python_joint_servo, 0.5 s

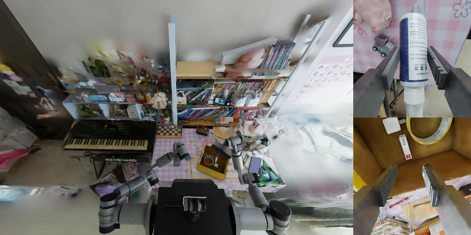R joints 150 -85 -105 -82 15 125 -126, 484 -268 151, 26 -4 -96, 61 78 13, 30. L joints -132 -114 147 -82 -14 127 21, 420 102 155, 15 16 -98, -98 -6 -17, 31. Camera -112 44 1203, 70 4 -72, 4 -100 -2
right.servo_j([2.621, -1.484, -1.832, -1.436, 0.254, 2.183, -2.195])
right.gripper.move(0.030)
left.servo_j([-2.304, -1.988, 2.569, -1.439, -0.245, 2.213, 0.368])
left.gripper.move(0.031)

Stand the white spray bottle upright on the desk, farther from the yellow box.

right.servo_j([2.615, -1.483, -1.833, -1.436, 0.256, 2.183, -2.197])
right.gripper.move(0.031)
left.servo_j([-2.087, -2.057, 2.724, -0.962, 0.183, 2.247, 0.598])
left.gripper.move(0.013)
